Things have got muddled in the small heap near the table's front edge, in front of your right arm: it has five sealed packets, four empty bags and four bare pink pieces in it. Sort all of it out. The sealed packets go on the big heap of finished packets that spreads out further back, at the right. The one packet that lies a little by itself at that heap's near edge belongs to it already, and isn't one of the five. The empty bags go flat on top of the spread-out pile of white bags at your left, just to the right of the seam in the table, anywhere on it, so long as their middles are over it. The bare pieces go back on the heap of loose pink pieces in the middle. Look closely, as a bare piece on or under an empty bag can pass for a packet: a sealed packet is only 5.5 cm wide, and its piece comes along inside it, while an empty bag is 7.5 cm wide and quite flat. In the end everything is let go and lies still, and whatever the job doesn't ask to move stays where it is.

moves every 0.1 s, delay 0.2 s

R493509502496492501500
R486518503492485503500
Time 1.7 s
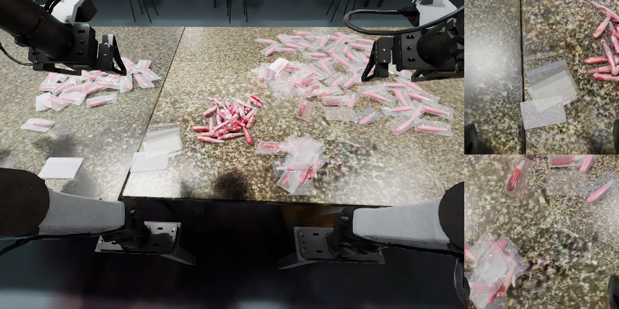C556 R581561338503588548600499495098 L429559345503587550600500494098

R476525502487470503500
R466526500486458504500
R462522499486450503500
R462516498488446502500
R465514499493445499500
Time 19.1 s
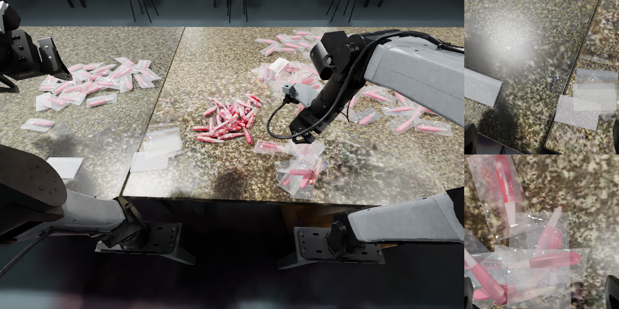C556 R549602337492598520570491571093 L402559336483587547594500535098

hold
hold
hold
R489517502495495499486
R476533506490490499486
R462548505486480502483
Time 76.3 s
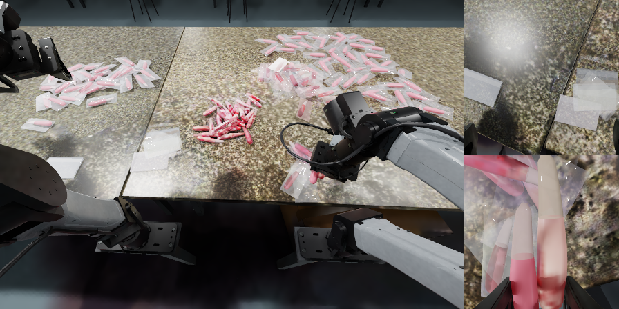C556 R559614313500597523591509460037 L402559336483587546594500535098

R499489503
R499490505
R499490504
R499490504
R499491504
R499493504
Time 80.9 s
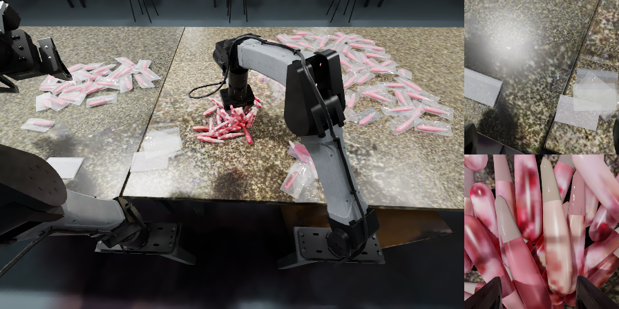C556 R504624376500599511597498525053 L402559336483587546594500535098

R548457435503504503506
R548476439508506506506
R550492440509508506510
R552497439508509506508
R550496441510509507512
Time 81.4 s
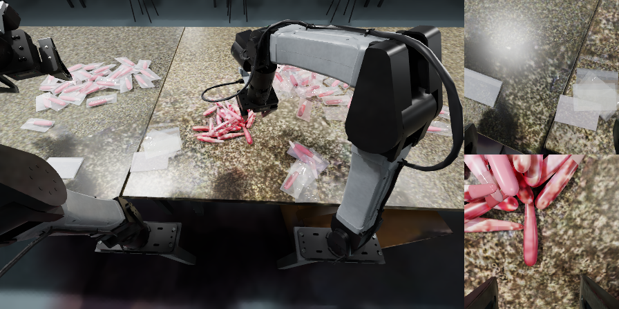C556 R519610353495598519598501522062 L402559336483587546594500535098

R549495443512510508509
R549495445512511508512
R549496447512511507508
R547499449510511506511
R545503450508510504508
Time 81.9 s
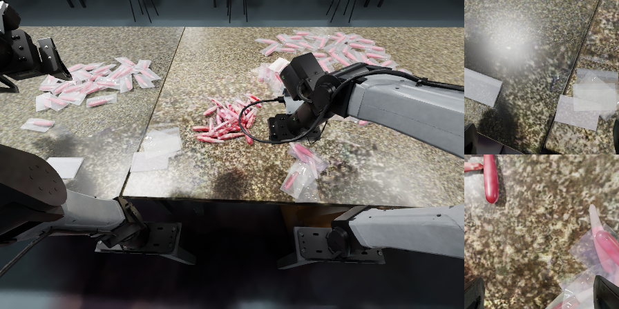C556 R537606332488592536599508512079 L402559336483587546594500535098

R539510453502507501506
R532513456499504500500
R520514466496499499500
R511514473495496499500
R504512484496495499500
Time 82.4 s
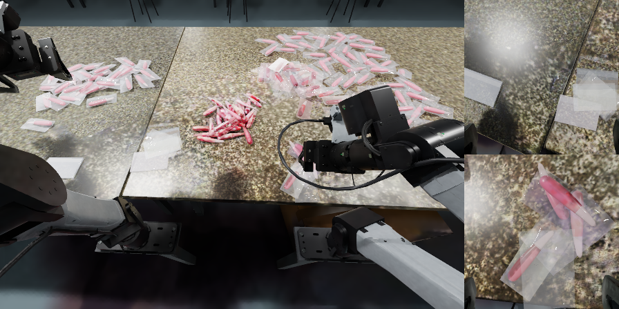C556 R554604313489587547599513500089 L402559336483587546594500535098

R502511489497496499500
R501510493497497499500
R502511493497498499500
R502511493497499499500
R502510493497499499500
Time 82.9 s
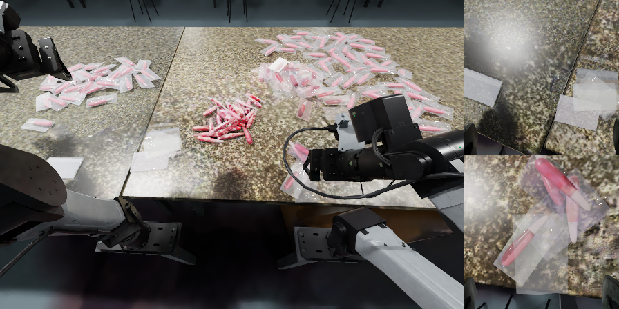C556 R555605310487588546599513503089 L402559336483587546594500535098

R501507495
R501504497
R501502498
hold
hold
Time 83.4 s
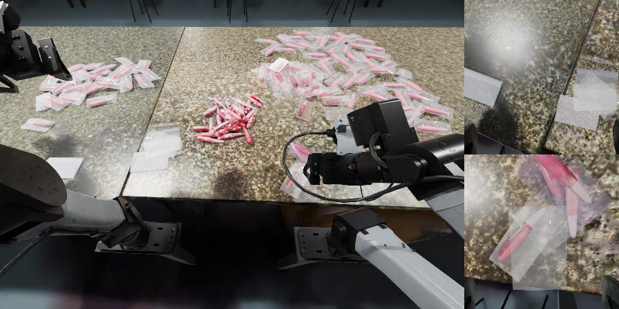C556 R555607308488589543599512504089 L402559336483587546594500535098

hold
R499524498494500498500
R499547497488499496500
R497552508491500497500
R494542519498501499500
R494526520503501500500
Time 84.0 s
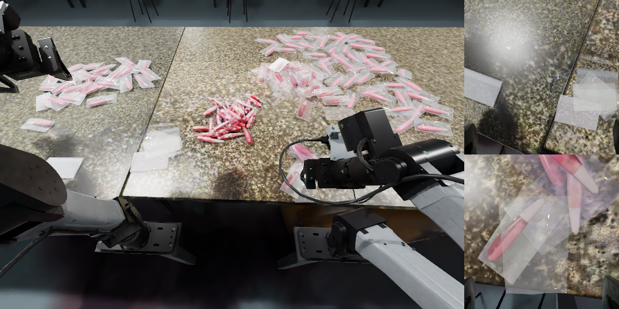C556 R555617308489592538599510504089 L402559336483587546594500535098

R495519514503501500500
R497514508
R498511505
R500509503
R500508503
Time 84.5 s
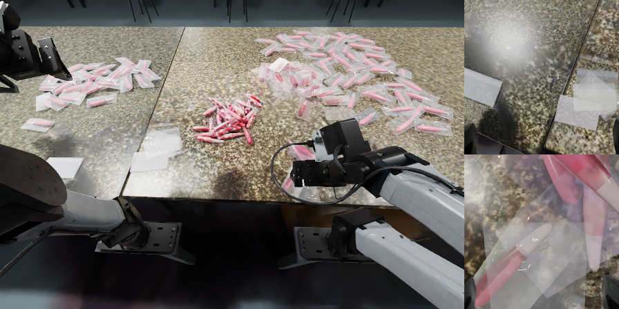C556 R553627315487591540599511505089 L402559336483587546594500535098

R500506504501502499500
R499504506502502500500
R500503505
R501502502
R501502501
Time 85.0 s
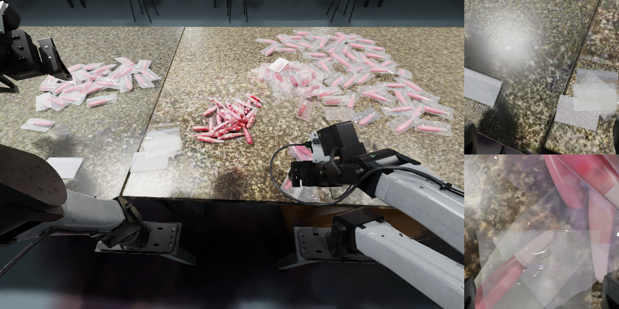C556 R552629316487590542599512505089 L402559336483587546594500535098

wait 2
R501501502500501499495
R501501501500501499495
R501500501500501499494
R500500501500501499494
R500500501500500500494
